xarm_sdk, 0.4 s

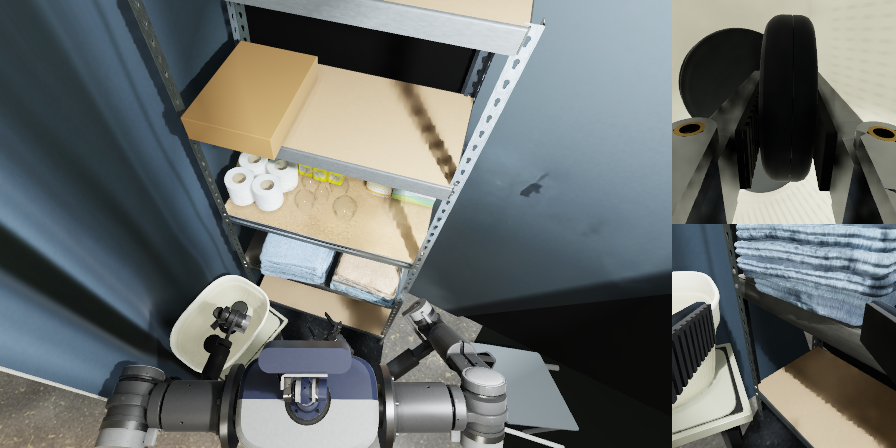R 370 3 -292, 83 53 -18, 54 -84 -4, 73. L 422 427 -482, 23 29 -93, 61 70 37, 20. Camera -103 -34 1136, 54 -2 -84, 0 -100 3
right.set_servo_cartesian([369.7, 2.7, -292.5, -168.6, -79.6, 21.2])
right.set_gripper_position(829)
left.set_servo_cartesian([421.7, 426.7, -482.4, 158.3, -0.5, 139.2])
left.set_gripper_position(229)

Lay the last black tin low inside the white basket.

right.set_servo_cartesian([369.8, 2.9, -292.3, -168.4, -79.6, 20.9])
right.set_gripper_position(846)
left.set_servo_cartesian([420.0, 424.6, -486.1, 158.3, -0.5, 139.2])
left.set_gripper_position(619)
